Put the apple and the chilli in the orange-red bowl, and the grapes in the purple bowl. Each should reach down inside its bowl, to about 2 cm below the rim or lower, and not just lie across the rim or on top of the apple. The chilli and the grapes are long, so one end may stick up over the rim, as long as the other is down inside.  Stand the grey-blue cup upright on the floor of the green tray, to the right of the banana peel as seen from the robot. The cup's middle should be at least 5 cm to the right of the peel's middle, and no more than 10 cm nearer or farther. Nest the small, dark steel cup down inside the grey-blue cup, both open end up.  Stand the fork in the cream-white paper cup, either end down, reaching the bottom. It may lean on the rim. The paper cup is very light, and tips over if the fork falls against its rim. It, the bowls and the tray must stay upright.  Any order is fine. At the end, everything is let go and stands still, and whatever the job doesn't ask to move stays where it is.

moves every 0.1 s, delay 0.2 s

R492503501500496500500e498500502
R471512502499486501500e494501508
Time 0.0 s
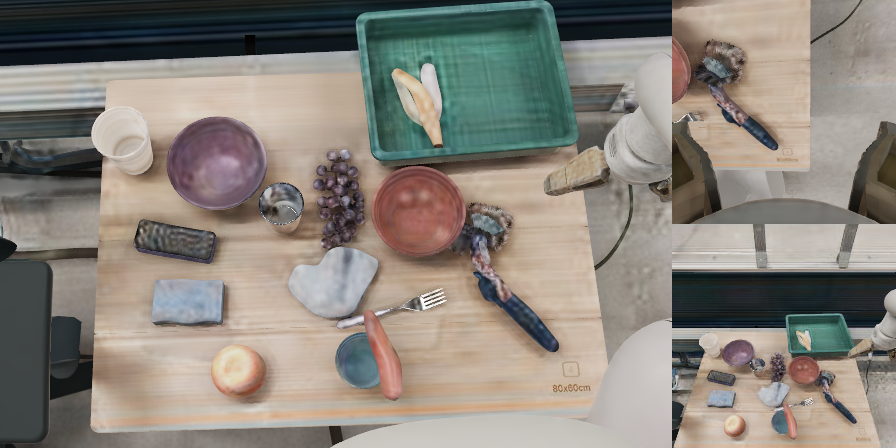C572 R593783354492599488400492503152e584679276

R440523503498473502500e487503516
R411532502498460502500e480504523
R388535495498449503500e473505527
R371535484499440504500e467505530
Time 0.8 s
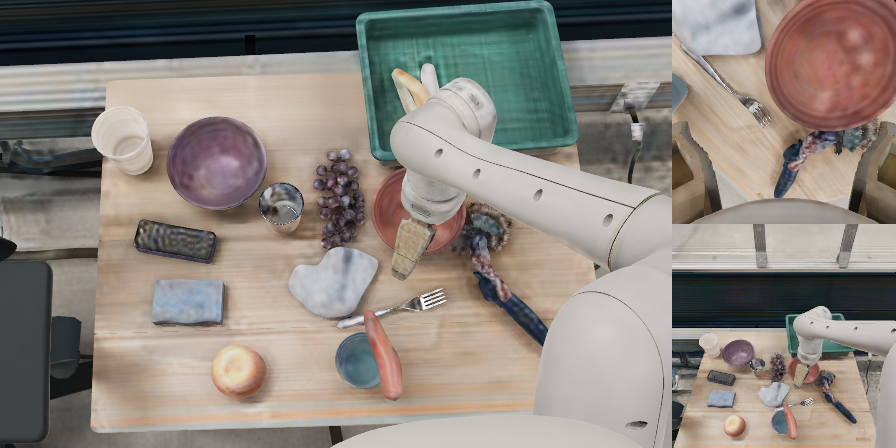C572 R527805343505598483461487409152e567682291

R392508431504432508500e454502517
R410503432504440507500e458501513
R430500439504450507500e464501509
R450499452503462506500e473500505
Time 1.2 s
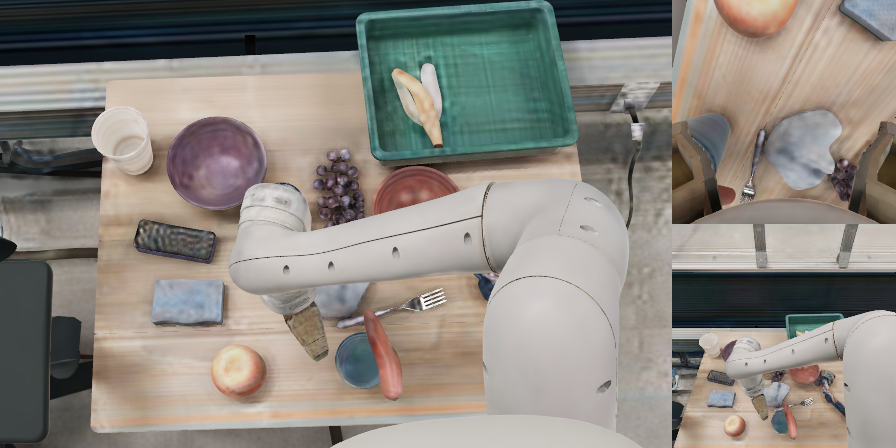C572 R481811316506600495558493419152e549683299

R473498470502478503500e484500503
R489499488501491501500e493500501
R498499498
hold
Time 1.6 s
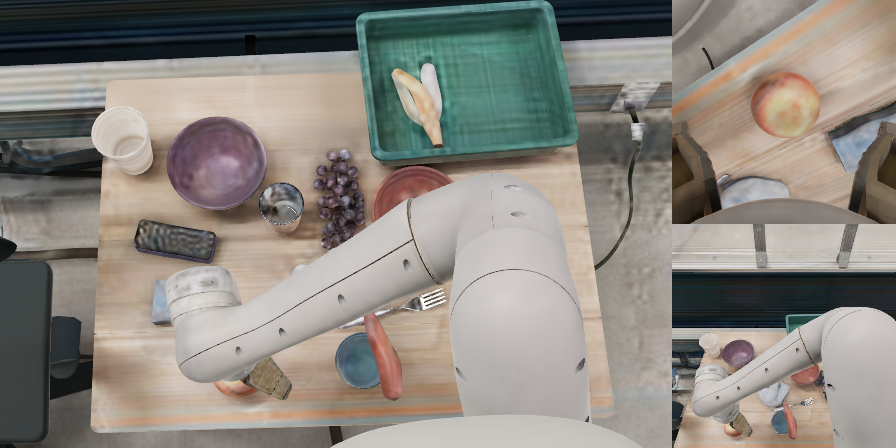C572 R464811299500600499589500454152e539684301

hold
hold
R500503501500500500476
R501507501500500500476
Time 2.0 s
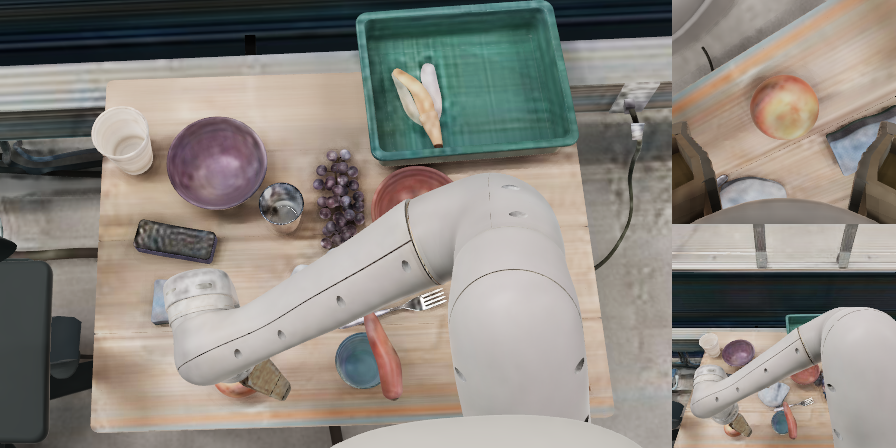C572 R464811299500600500589500455152e538684301

R500510501500500500463
R500510500500500500474
R500514499500500500487
R501517499
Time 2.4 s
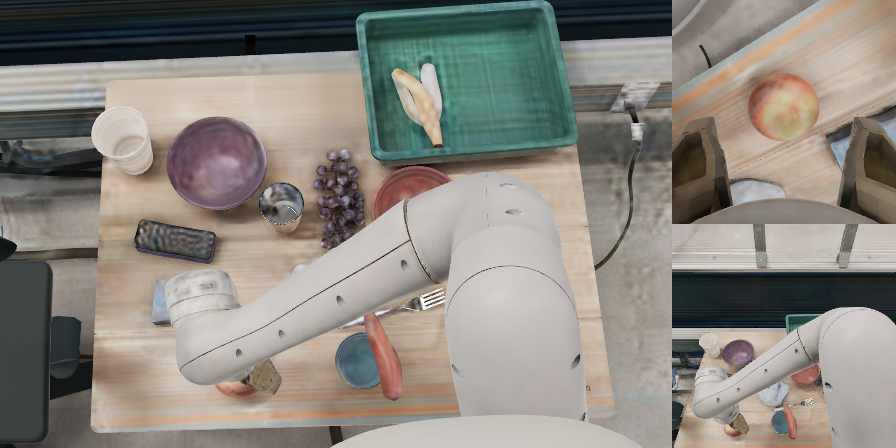C572 R464813299499600500589501455112e538685302

R501517499
R500510499
R500509499
R500509499
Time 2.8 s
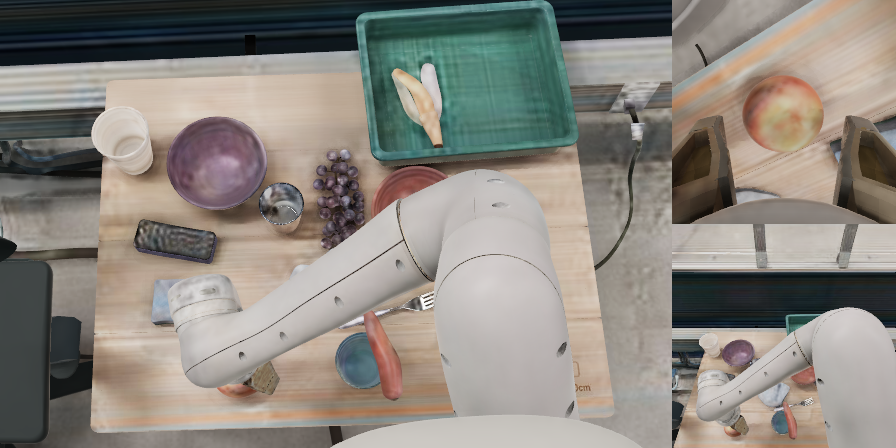C572 R464818299499600500589501455105e536688304

R501509498
R500507499
R500507499
R500507499
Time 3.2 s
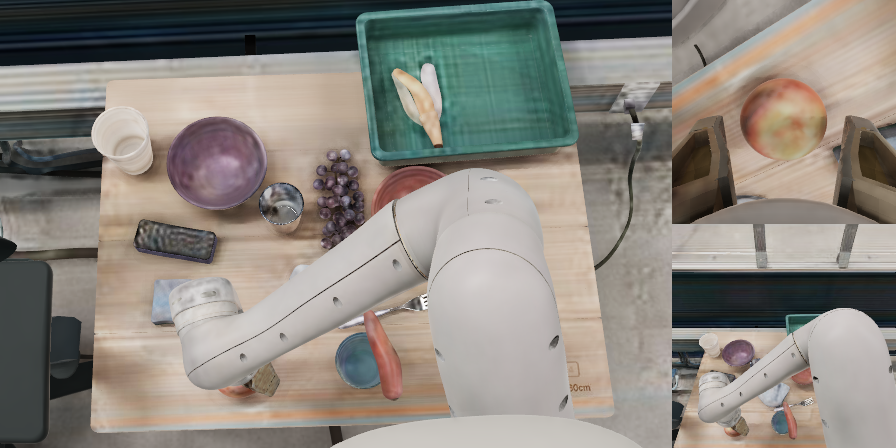C572 R464821299499600500589501455105e535689305

R500507499
R500506500
R500504499500500500460
R500502499500501500460
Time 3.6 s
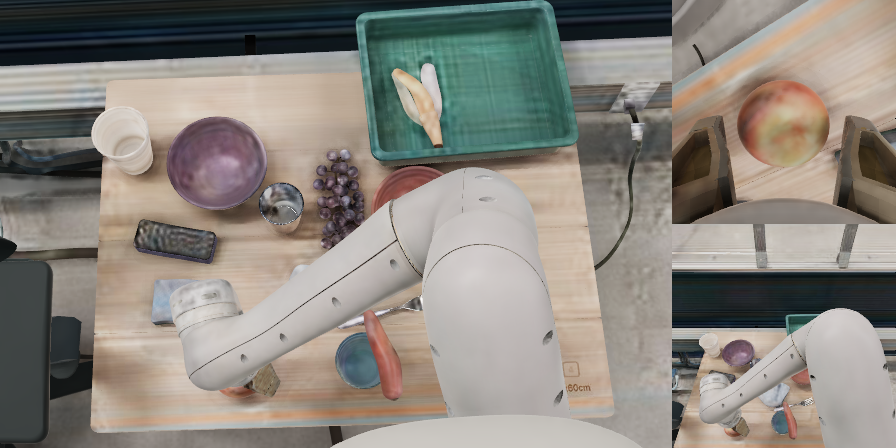C572 R464823299499600500589501455105e534691306

R500501499499500500460
R500501499499500500463
R500501500500501500464
R500501500500500500464
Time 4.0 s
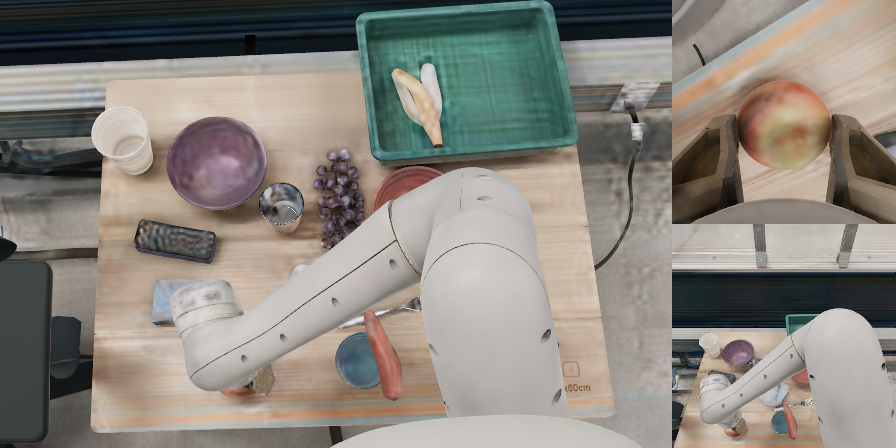C572 R464824299500600500589501455083e534691307

hold
hold
hold
hold
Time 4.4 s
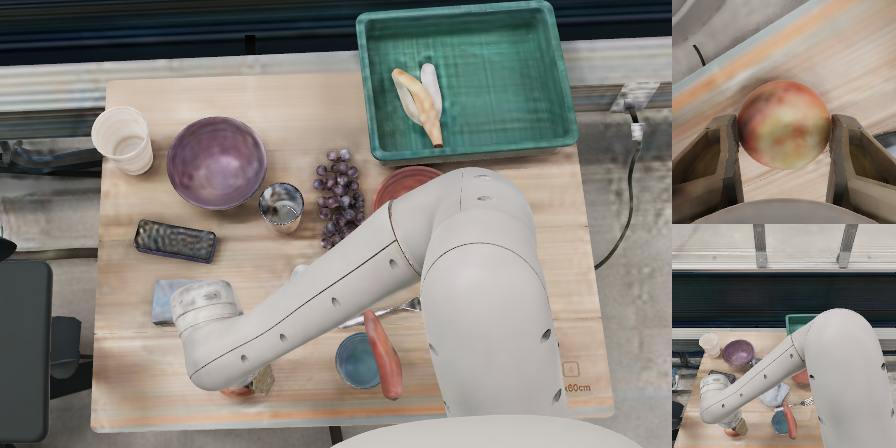C572 R464824299500600500589501455083e535690306

R500493500
R500485500
R509469510
R519458519
R514472516
R504489507
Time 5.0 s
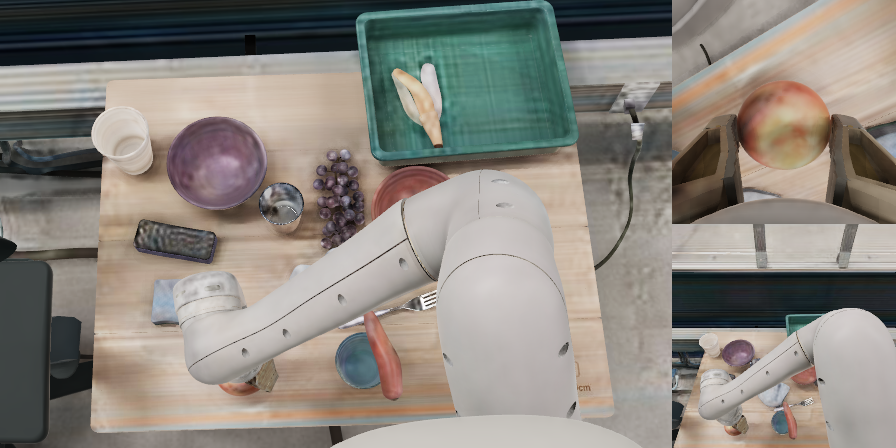C572 R467816301500600499590499456083e538687303

R499498501
R499498500
hold
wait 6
R504500506498503500490e504501500
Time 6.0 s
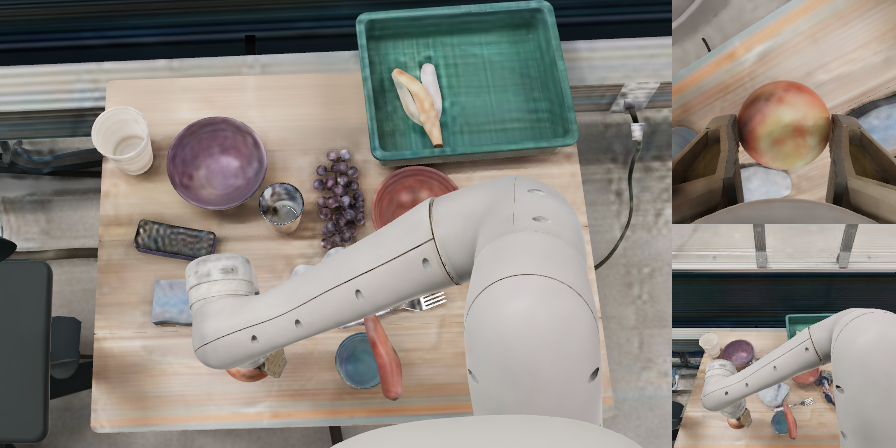C572 R469811304500600500590500455083e543683299

R517499522494511500490e515505500
R535498544489521502490e531509498
R554497562486528505490e545513495
R573494575486532509490e553516490
R588490580488534513490e557516485
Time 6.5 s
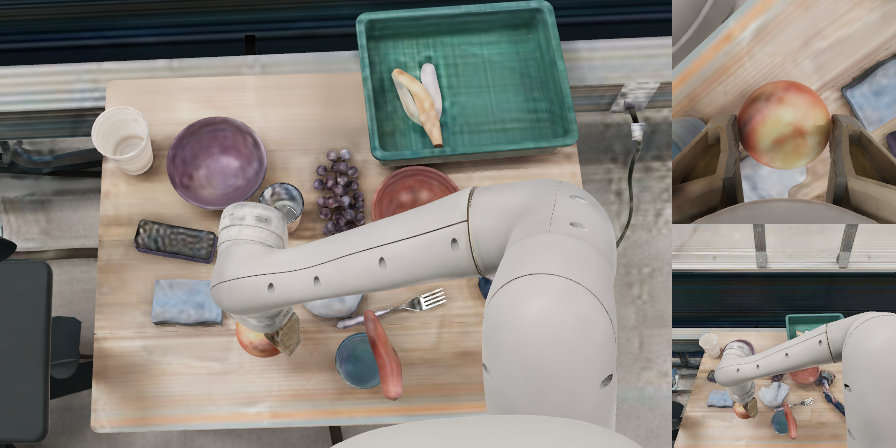C572 R477809316496599488579496439083e552685298

R599487578493533514490e555516481
R600485568498528513490e548514480
R587486550501522511490e538511482
R558492529502514506490e523507488
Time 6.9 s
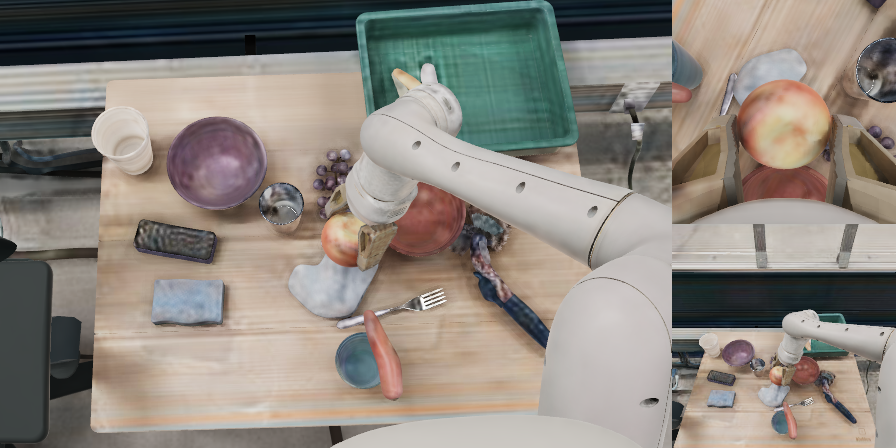C572 R514802352467593482542497409083e573691293

R526499510501505502490e509504495
R505502501
R501502500
hold
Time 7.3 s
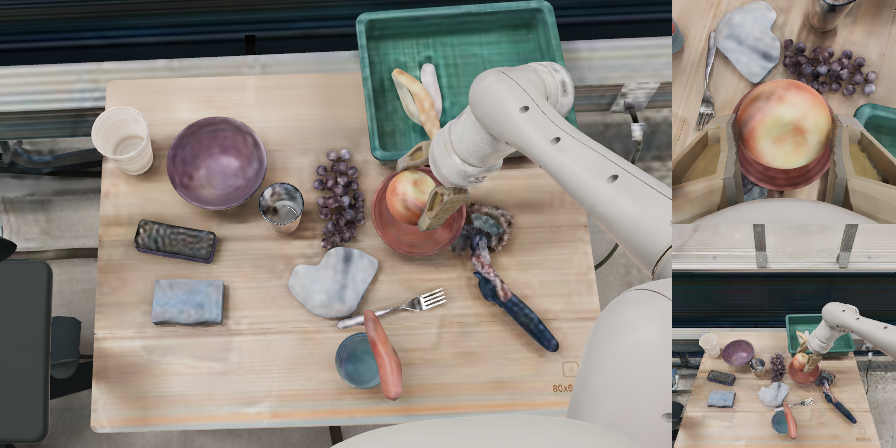C572 R528799359460591488532501405083e582693289

R500502500
R500502500
R500502500
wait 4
R500513500
R499525499
R499529498
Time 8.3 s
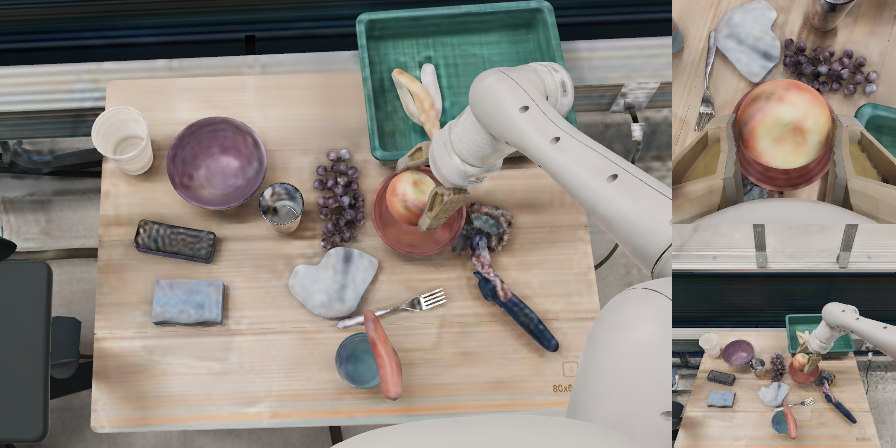C572 R528800360459591488531501405083e582694290

R498524498
R499520498
R499512498
R500510498
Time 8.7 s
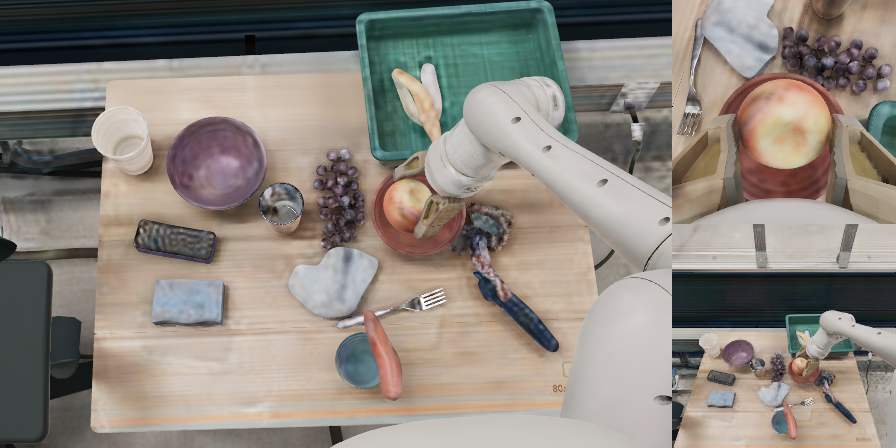C572 R528811360459590488531501405083e582698293

R500510499
R500510499
R500508499
R499507499
